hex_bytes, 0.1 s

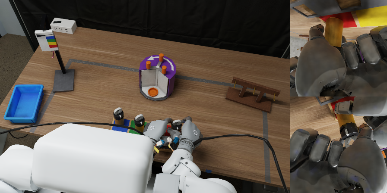R 130 990 554, -33 75 58, -87 0 -50, 53, tips -26 -125 246, -23 -191 247, -3 -139 141, 17 -141 135, 35 -148 125. L 124 1040 560, 54 80 26, -26 -14 96, 49, tips -65 136 225, -63 195 226, -30 149 127, -9 151 124, 10 157 116. Camera 1093, 0 81 58, 100 0 0

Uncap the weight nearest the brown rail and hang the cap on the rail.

8147FF80C80080080074A8008008008008008008008008008008008008008008007EC7FD8178317AF7D476F800800800800800800800800800800800800800800800
